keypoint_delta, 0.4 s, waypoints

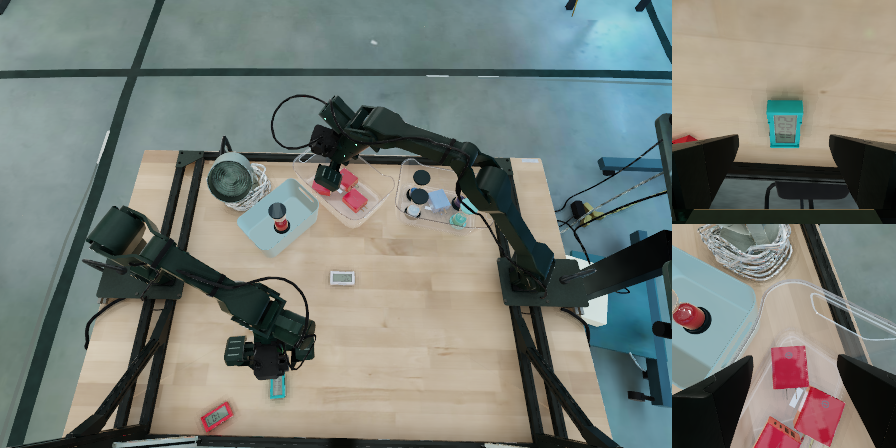R -28 806 536, -52 85 14, 26 0 96, 63. L -131 883 47, 3 86 -51, 100 1 8, 73. Camera 935, 1 91 41, 100 -1 0

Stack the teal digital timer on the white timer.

R500500500499500495501500504 L501532463505500502496499500
